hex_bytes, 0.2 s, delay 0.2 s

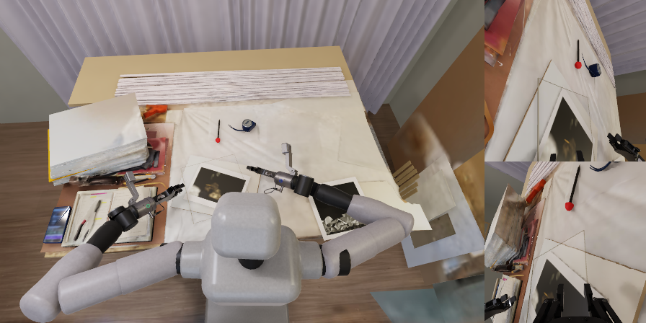R 35 1008 569, -76 42 50, 56 81 18, 26. L -267 1010 477, 61 45 65, 50 -86 14, 27. Camera 1083, 0 86 52, 100 1 0

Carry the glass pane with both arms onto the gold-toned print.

7FF806801800800800A008008008008008008009FD
